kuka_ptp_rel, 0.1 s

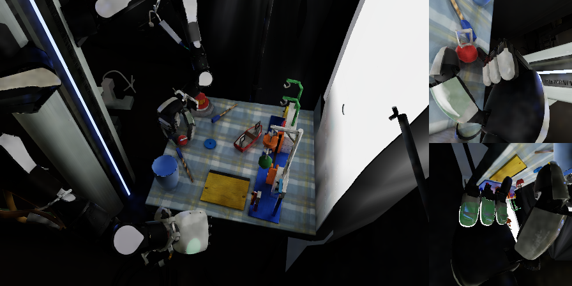R joints -56 -33 70 -54 38 37, 349 -300 112, -34 83 -45, -91 -18 36, 47, tips 49 114 70, 59 48 82, 27 85 -4, 45 78 -12, 57 81 -32. L joints 51 -70 63 98 -63 96, 263 10 19, 35 -47 -81, -85 -52 -7, 35, tips 37 -103 74, 40 -46 80, 18 -76 6, 34 -76 -8, 48 -75 -21. Camera 505 -573 815, -13 59 -79, 98 21 0

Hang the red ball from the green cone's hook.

R: GRIP(52.6)
L: PTP_REL {A1 -0.63, A2 0.78, A3 -1.12, A4 -1.65, A5 1.43, A6 0.02}
L: GRIP(20.4)
